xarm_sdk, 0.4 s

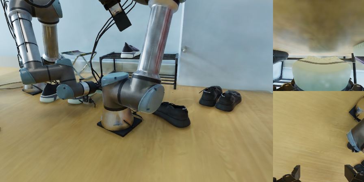R -214 -621 420, 31 -38 -87, 78 62 0, 88. L 195 -105 76, 97 15 -20, -16 99 -1, 87. Camera -482 -831 426, 76 53 -38, 57 -82 -1
right.set_servo_cartesian([-213.9, -620.5, 420.5, 179.7, 29.4, 128.4])
right.set_gripper_position(850)
left.set_servo_cartesian([194.6, -105.3, 76.3, -178.3, 78.4, -169.2])
left.set_gripper_position(844)

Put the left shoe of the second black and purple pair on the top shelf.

right.set_servo_cartesian([-213.9, -620.7, 420.5, 179.8, 29.5, 128.4])
left.set_servo_cartesian([189.9, -102.0, 95.0, -178.8, 78.6, -169.0])
left.set_gripper_position(462)
